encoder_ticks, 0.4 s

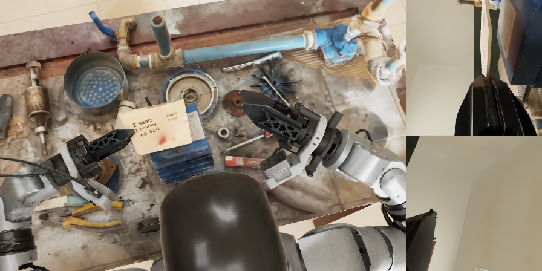R joints -3 -61 -32 -51 -27 -19 12, 215 -72 275, 57 78 24, -57 17 81, 79. L joints -19 65 5 0 0 -66 -29, 248 106 159, 31 -95 -1, -1 1 -100, 1. Camera 8 33 768, 33 -7 -94, -21 -98 0
2010,1351,1685,1468,1743,1830,2179,79,1831,2787,2104,2049,2053,1300,1719,1

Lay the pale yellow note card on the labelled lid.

2009,1352,1686,1469,1743,1827,2182,80,1823,2762,2083,2080,2068,1257,1718,0
